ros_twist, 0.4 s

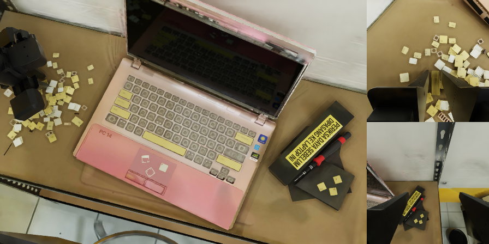R 356 -311 263, 74 1 -67, 0 -100 -1, 85. L 386 371 15, 24 -36 -90, -80 -61 3, 20. Camera 127 -4 877, 27 7 -96, 25 -97 0

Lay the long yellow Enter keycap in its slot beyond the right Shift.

right_twist: {linear: {x: 0.000, y: 0.000, z: 0.000}, angular: {x: 0.00, y: 0.00, z: 0.00}}
right_gripper: {position: 0.085}
left_twist: {linear: {x: -0.003, y: 0.003, z: -0.001}, angular: {x: 0.01, y: 0.00, z: -0.03}}
left_gripper: {position: 0.019}
